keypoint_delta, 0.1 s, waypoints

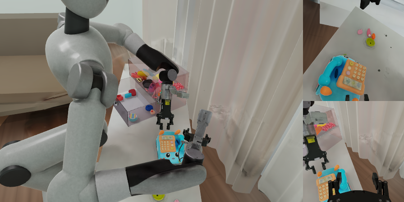R 194 659 620, 28 40 88, 94 9 -34, 69. L 75 772 775, -5 77 -64, -87 -35 -36, 33. Camera 902, 1 62 79, 100 -1 0

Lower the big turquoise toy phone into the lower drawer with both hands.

R504530555457498493463510520 L500500501496499498504502501
